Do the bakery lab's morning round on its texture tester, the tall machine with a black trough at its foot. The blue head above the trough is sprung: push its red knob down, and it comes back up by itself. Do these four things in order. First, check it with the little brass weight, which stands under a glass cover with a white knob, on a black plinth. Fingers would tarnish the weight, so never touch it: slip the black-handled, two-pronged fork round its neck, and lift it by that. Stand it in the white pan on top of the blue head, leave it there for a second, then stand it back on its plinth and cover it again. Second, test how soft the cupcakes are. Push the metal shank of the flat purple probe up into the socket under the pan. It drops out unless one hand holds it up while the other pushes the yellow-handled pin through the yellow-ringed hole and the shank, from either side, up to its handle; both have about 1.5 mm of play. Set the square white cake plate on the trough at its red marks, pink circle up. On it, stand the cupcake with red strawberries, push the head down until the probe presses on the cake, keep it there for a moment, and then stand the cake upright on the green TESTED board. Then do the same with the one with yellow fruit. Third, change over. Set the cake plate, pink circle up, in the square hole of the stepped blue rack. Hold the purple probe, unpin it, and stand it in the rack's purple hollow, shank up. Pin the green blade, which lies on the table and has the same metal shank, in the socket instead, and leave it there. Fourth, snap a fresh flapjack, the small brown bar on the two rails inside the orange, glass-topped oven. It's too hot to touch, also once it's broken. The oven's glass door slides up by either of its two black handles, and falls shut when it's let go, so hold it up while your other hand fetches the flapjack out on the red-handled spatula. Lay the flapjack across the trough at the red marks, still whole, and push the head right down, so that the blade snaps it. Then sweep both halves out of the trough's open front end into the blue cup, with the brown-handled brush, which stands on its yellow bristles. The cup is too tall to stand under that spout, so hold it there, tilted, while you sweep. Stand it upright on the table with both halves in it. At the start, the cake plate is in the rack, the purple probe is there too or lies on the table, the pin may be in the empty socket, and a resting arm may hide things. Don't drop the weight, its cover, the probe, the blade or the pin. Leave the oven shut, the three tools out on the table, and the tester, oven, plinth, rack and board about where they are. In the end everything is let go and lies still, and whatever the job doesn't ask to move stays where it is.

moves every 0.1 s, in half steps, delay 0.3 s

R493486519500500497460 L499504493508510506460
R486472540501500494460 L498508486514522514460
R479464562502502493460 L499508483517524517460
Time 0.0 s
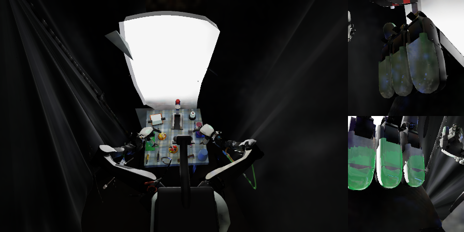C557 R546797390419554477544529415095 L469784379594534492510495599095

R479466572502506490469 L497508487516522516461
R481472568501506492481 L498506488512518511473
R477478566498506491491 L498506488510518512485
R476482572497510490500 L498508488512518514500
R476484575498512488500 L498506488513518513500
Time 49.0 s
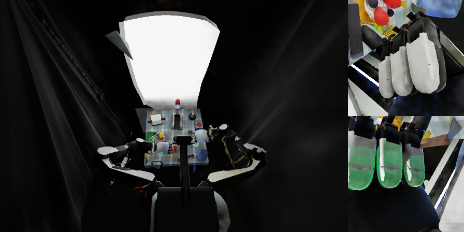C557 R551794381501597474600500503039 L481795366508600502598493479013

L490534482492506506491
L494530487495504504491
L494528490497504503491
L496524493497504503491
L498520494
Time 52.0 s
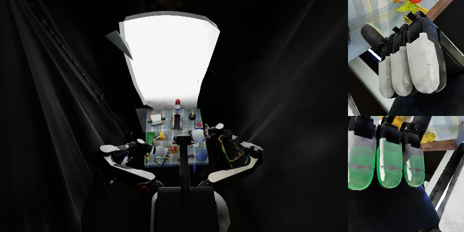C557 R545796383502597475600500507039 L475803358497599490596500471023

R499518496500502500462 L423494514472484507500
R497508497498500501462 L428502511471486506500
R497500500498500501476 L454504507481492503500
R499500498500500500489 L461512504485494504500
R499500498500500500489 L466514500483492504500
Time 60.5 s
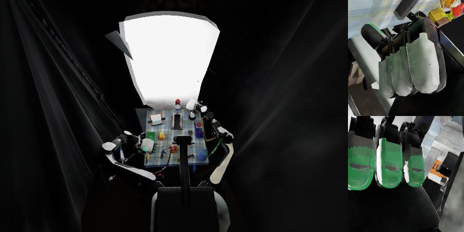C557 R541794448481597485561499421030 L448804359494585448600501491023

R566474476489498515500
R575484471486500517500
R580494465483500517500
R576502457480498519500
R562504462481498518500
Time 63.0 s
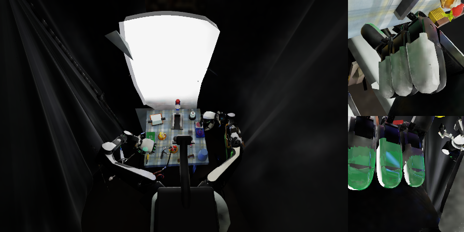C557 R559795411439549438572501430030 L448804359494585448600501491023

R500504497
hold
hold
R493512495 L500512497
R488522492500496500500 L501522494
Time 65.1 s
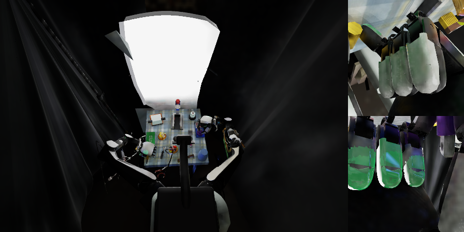C557 R554804406439547436573501431018 L447812356494585447599500489013

R497502500
R499502498
hold
hold
R500486500 L499482498
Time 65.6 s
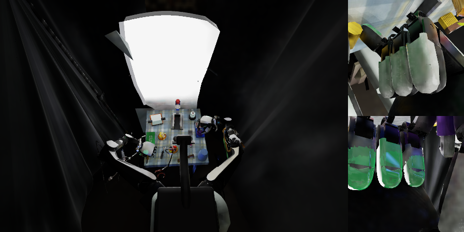C557 R554804406439547436573501431018 L448812356494585447599500489013

R501470502 L500464497
R503456500 L498454501
R503448503 L501454502
R490442506503512503490 L509460529512494495491
R475440511503520500490 L516466554520486493491
R480452504501516502490 L514476545516486494491
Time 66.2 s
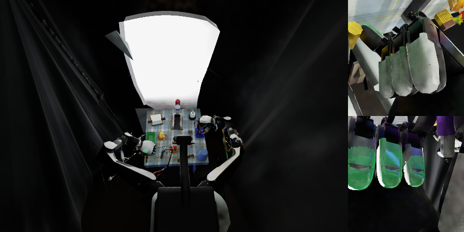C557 R553800405441547434574499433018 L447806357493585447600502490013

R474454506503518503490 L513480547517486496491
R465456508501526502490 L515480558519484495491
R461456506501526502490 L517478558518482493491
R460456505500524503490 L514478561517482496491
R462460508501528502490 L514476567517480496491
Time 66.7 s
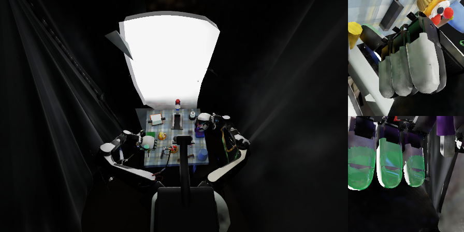C557 R546791407432549445563499422018 L451800368503592460600497501013

R464464509501528502490 L513476565518480493491
R464464507500528503490 L513474565518480493491
R462464508500528503490 L510472565516480494491
R465468508500526503490 L510472565516480494491
R468474506501524502490 L508470566515478493491
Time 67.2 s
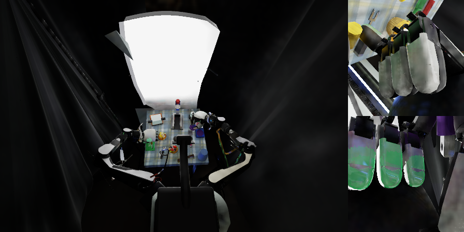C557 R535784409422548460545499411018 L455795383512596475598491516013

R471478503500522500490 L507470567515478493491
R474480501497520503490 L506470563514480491491
R480480504500516503490 L504468561512478493491
R485482507503514503490 L504466564512476493491
R487484506503512503490 L504466561512478493491
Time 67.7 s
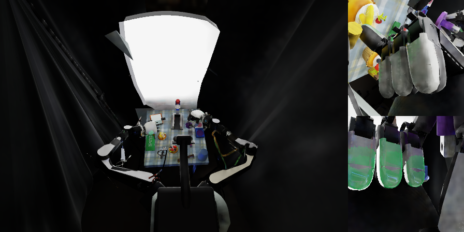C557 R527779410416548475528499404018 L457787399521597490593483531013

R480482507501518502490 L502468561511476491491
R471480509501526502490 L499466564509474489491
R468478506500524503490 L498468557508476491491
R465480505500524503490 L498468557506476492491
R465480508500528503490 L497466562505474491491
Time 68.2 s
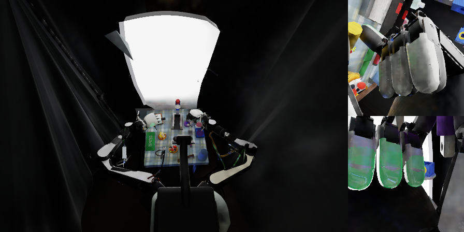C557 R524776413413548489512499401018 L457779414528596504584473547013

R470482507500526503490 L498470554505478491491
R467482507500526503490 L495470554504474492491
R466482510500530503490 L495466559501470489491
R475484508498522501490 L497472547502478490491
R472486507498524501490 L497476547499476490491
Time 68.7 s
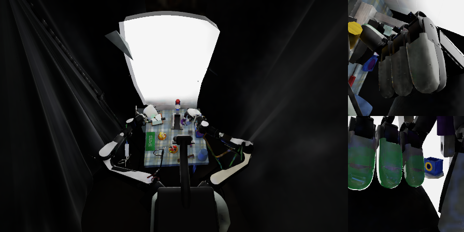C557 R517773415413548508490500400018 L455772428533593515570465562013

R473486515500534503490 L494476552495470488491
R471486519501538502490 L496472558491464486491
R466486518500536500490 L498476554488466486491
R468488521498538501490 L504482546484468484491
R472488523500538503490 L508486540482468484491
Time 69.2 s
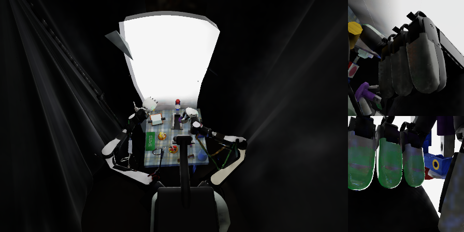C557 R513771418417548529467499406018 L453765439536591522552461576013

R475492526500538503490 L513490531478470487491
R479494531500538500490 L521492525474474488491
R478494539500532500490 L528496515470478486491
R477492545500526503490 L535496507469478484491
R484492531500514503490 L538496499467480486491
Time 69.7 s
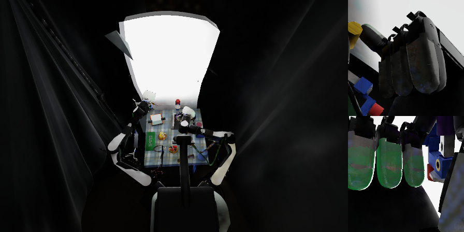C557 R509769423430548553439499421018 L452762449540590520524469592013

R493494514500506503490 L542496494467484488491
R500496503 L548494486466488487491
R504496502 L552492478464490488491
R505496503 L555488469463492487491
R505496503 L558486467461494488491
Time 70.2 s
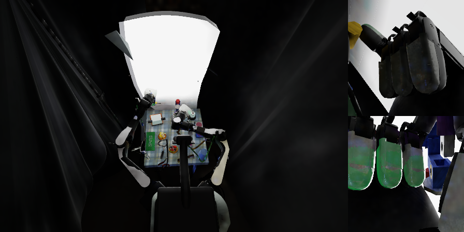C557 R505769429438548562429499429018 L459761449549587501504496600013

R505496503 L562482462461496488491
R503498503 L563478457464498488491
L545484473478500492491
L539486475482500494491
L535486473479500494491
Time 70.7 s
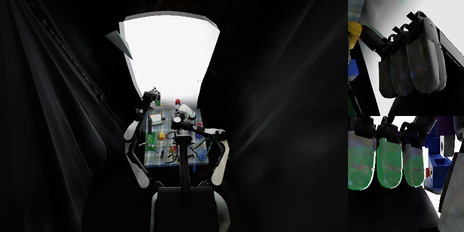C557 R505768429438548562429499430018 L470758441557580480499525597013

L534484472479500494491
L532486479485500494491
L530488483489502496491
L523492486492502496491
L518494490493502498491
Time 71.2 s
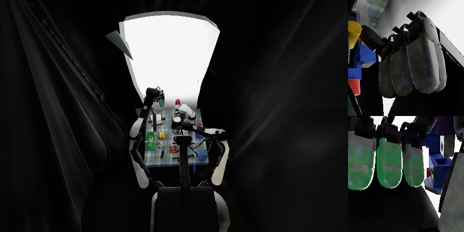C557 R505768430438548562429498430018 L478755435561572468500541591013

L516496492493502498491
L516494492
L516494492496502498491
L514494491496502498491
L510496494
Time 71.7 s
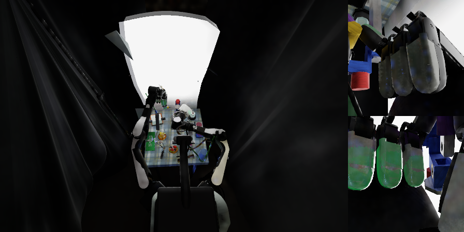C557 R505768430438548562429498430018 L482753432562568462502547588013

L506498498
hold
hold
hold
R504498502501502502490
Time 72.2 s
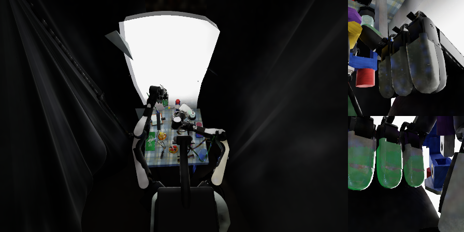C557 R505768430438548562429498430018 L485753431563567460503549587013

R508494504501506504490
R507496502
R504498502
hold
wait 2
R497498500500498500490 L503502500499502498491
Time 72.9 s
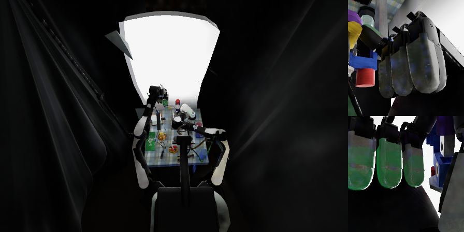C557 R506768430439546564427497432018 L485753431563567460503549587013

R495496497 L504502502
R496494498499498498490 L506502501499502496491
R496494498 L507502499501504494491
R496492498 L504502499
R499492498
R499490498 L497504500
R499488498 L497504500
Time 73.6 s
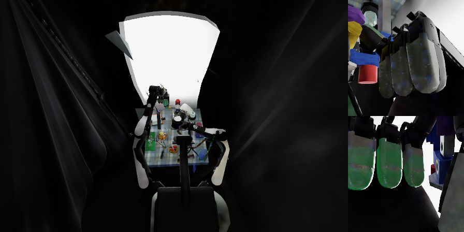C557 R506766430439547564427497432018 L486752430564564458507550587013

R496492498
R496496498
hold
hold
hold
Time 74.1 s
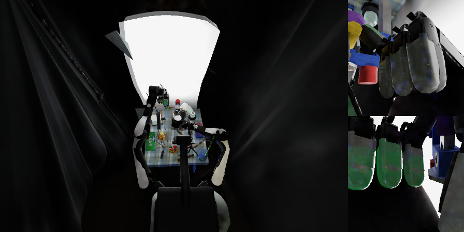C557 R506765430438547564427497432018 L486752430564564458507550587012

R500494500 L503500500
R502488499 L504502502
R500486500
R500486500
R499486498
R499488498
R499492498
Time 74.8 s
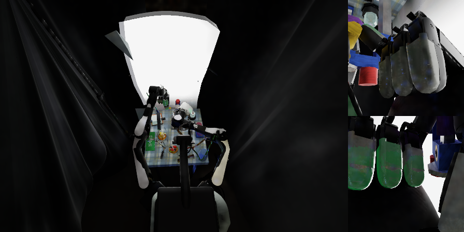C557 R506762430439547563427497432018 L486753430564565458507550587012

hold
hold
hold
hold
hold
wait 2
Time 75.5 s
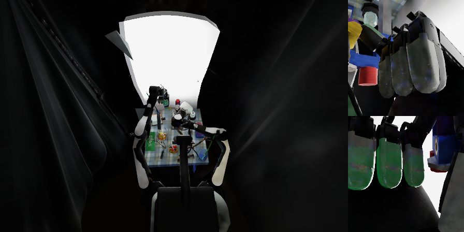C557 R506761430439547563427497432018 L486753430564565458507550587012

L502496499
L503494500499498498491
L502496499
hold
L506498501
L510500502
L514500501
L516500500
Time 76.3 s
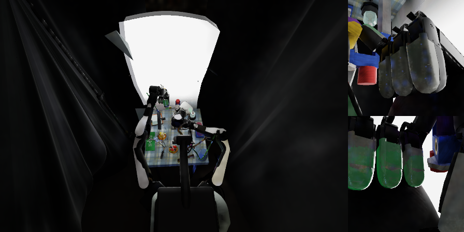C557 R506761430439547563427497431018 L487753431564564458507550587012

L514500498
L514502498
L510500499
L507500499
L506500501
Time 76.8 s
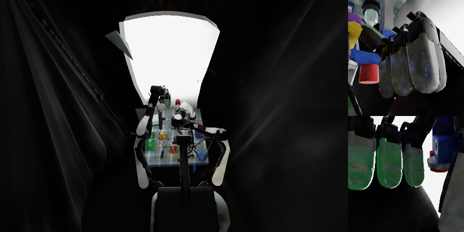C557 R506761430439547563427497431018 L489752430564564458506550586012

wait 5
L508500501
L517500502
L523500499
L524498501
L521498500
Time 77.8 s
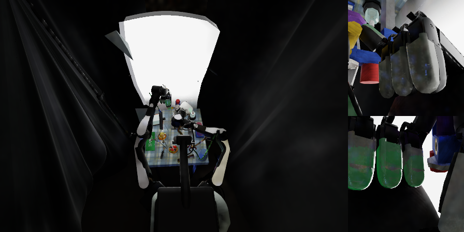C557 R506761430439547563427497431018 L491753430564564458507550586012

L511500501
R500502500500498500520 L508500501
R498504501500498500520 L508500501
R498504501500500500517 L511500501
R502510499498500501510 L511500501
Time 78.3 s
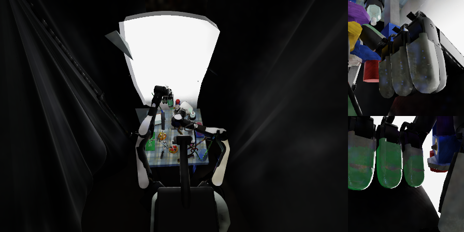C557 R506761430438547563427497431018 L495753430564564458507550586012

R504514499497500500507 L507500499
R504516499497500500506 L506498501
R504516499497500500506 L503498500
R503512500497500500505 L504500499
R503508500497502500505 L504500499500500500520
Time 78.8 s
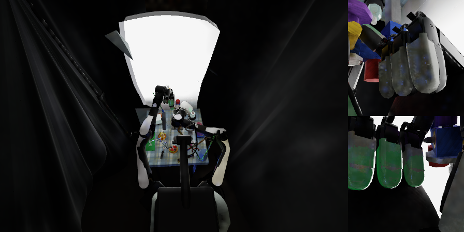C557 R505760430438546564428498431027 L496753430564564458506550586012

R502506499497500500505 L501500502500500500520
R500502500500500500505 L501500502500500500516
R500502500500500500505 L502500499498500501509
R499502498500500500505 L496500498498500501507
R499500498500500500505 L497500500500500500506
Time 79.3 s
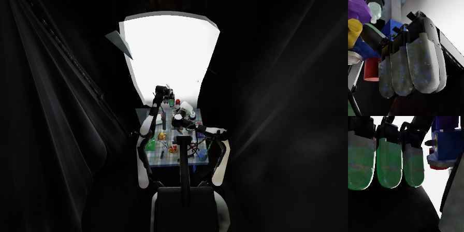C557 R505760430438546563428497431028 L497752431565564458507550586019

R500500500500500500505 L497500500500500500505
R500500500500500500505
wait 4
R514496486 L481492505
R527490473 L462482511503498500500
R542488463500500500540 L448476515503494497540
R549490459499498498540 L440474516503494495540
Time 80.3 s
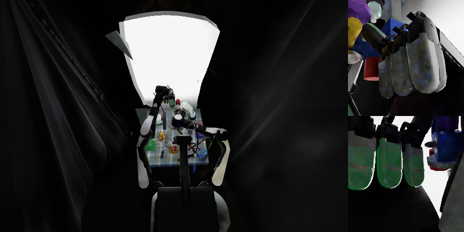C557 R506761430438546563428497431028 L497752431564564458507550586023

R554504468494488490540 L450488493499500490540
R553520479489476483529 L462500467497508487540
R548524492489476483520 L467514442493512485540
R543522495492478484513 L467522429490508485531
R534520497494482487509 L465524436490504488520
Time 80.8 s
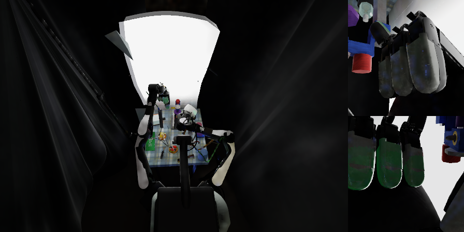C557 R515761421436553555435499424066 L486749431567561458510548587063

R529520497493484488507 L468526433486502486512
R529520497493484485506 L475524430482498484508
R529520497493482485505 L478524424480496483506
R518512500496488493505 L480518451488498492505
R521514500498488491500 L480518451486494493505
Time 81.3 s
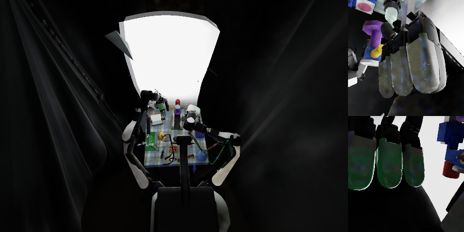C557 R522766420436564542447502415074 L483752417572549451519554582088

R527518498496482485500 L486518439480492488500
R529520497496482485500 L486520433478494487500
R534520500494482484500 L479522431475490489500
R538526499495478481500 L481522430473486489500
R528520500497484487500 L484516446480490491500
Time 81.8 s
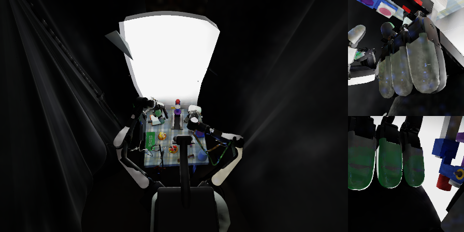C557 R527770420439573530460504408075 L480756403579533448522563574089

R535520502497482484500 L482516444478490492500
R541524502496476480500 L484516438472484492500
R544528503496472477500 L484520430467482491500
R549528503498474476500 L479520431465482493500
R548526504499472477500 L479518437465482495500
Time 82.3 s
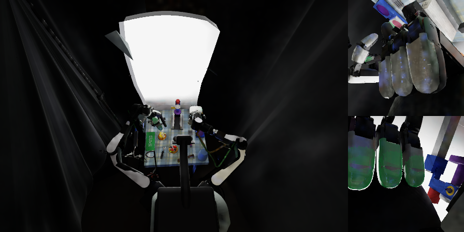C557 R534775419447583516478506402075 L478759389587515452521575563089

R548526504499472477500 L481518440465482498500
R548524507500472479500 L482518444465480498500
R548524507500474479500 L485518448466480500500
R546522508503472479500 L483516452464480501500
R543522508505472478500 L484516453466482503500
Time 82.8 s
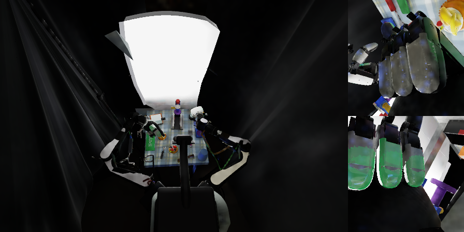C557 R543782420464593504506506400075 L475763375594498465517590541089

R542522509505472478500 L485516458464482504500
R540520508505472478500 L485518460465480505500
R538518508506470479500 L486518462467480507500
R536518509506470479500 L486518465467480507500
R535518510507472481500 L487518466465482508500
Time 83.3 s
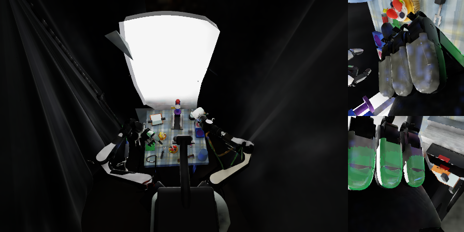C557 R553787422483599500532506406075 L472767364598491483511598515089

R532518510509472482500 L489518468465482508500
R529516510509470480500 L488518471466480510500
R526514509509468480500 L488518471466480510500
R520514509512470483500 L490520472466482510500
R519512507512468483500 L491520474465482511500
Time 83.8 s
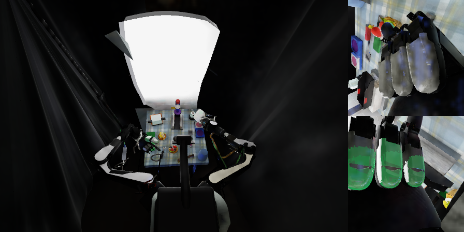C557 R560792424503600506559503420075 L470772356600496505504599485089

R516512507513470484500 L492520478466480513500
R512512505513470484500 L492520478468480511500
R508512504511470488500 L493520480468480511500
R505510503514468488500 L496520480468480511500
R501508502517468489500 L499520483466480510500
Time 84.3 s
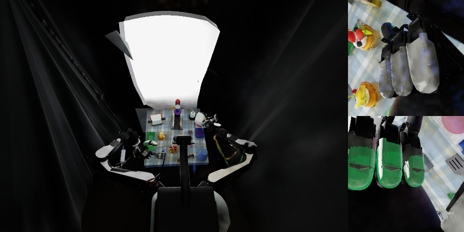C557 R563794426514597518578501437075 L468776352598508520501592461089

R497510500515468490500 L499520483466480510500
R491510495516468492500 L500522484468480511500
R489508496518468493500 L501522486468480511500
R482508491516468494500 L505520491468478508500
R480506491517466496500 L506520492468478508500
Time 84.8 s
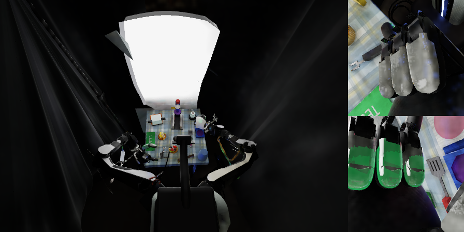C557 R562796427517592536592499461075 L467781348591524534502578438089

R476508486520466499500 L510520494468478506500
R474510485518468500500 L512518495468478506500
R473520486514472501500 L516518500468476506500
R473526489514474501500 L518516503470476504500
R484522493508486501500 L523514509469476503500
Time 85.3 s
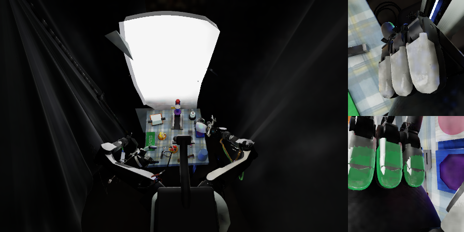C557 R558797424506582557600498491075 L468786348579543543513557419089

R492514496 L524514514470476502500
R496504501 L531510518470476499500
L536508522469476497500
L544504528470478492500
L552500535471478490500
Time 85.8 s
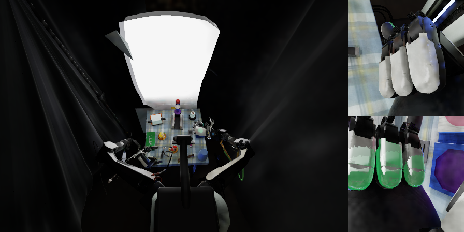C557 R554800423500578562600499502075 L473790351567558546531536412089

L554500536475482489500
L550500531480488488500
L540502526485492492500
L532502520489492493500
L522500513493496495500
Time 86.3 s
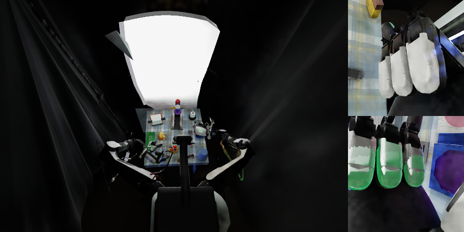C557 R554800423500578562600499502075 L483790358563564544547514413090

L516504510495498497500
L513508510495498497500
L515508508
L515508508496498498500
L515508508496498498500
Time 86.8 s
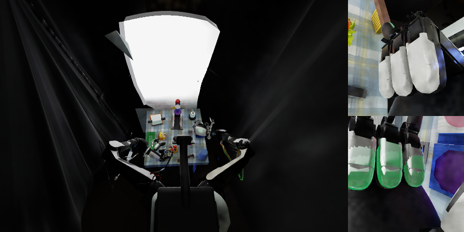C557 R554800423500578562600499502075 L488791361563565542551505414090

L513508510
L511506507496500498500
L507504505
L504502502
hold
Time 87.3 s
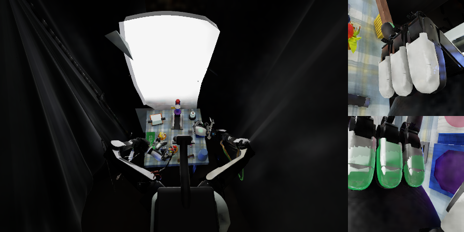C557 R554800423500578562600499502075 L491793363564566540552502415090

hold
hold
R499510506
R498520510
R495522509
R494522505
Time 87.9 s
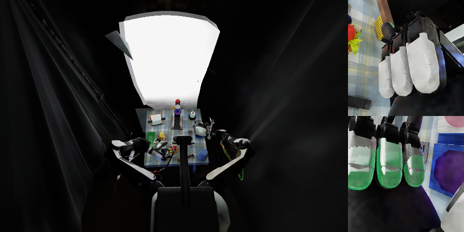C557 R554800423500578562600499502075 L492793363564566540552501415090

R495520504
R498520504
R498514504
R497514503
R497514503
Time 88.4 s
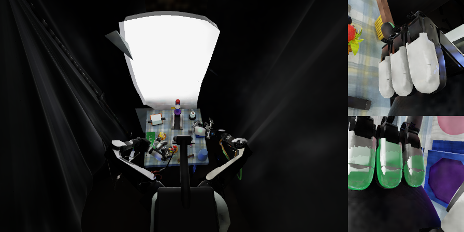C557 R554804425500578563600499502075 L492793363564566540552501415090

R500518503
R498512501
R497508500498498501460
R499502498498498501460
R500502500500500500460
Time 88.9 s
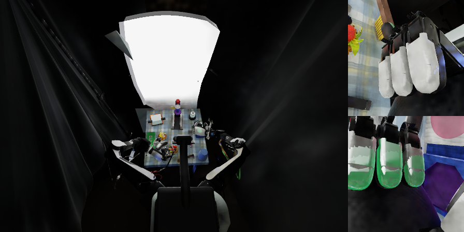C557 R554807426500578562600499502075 L492793363564566540552501415090

R502504499500500500460
R499506496499500498461
R496506495498498501474
R493502495498498501489
R496502498
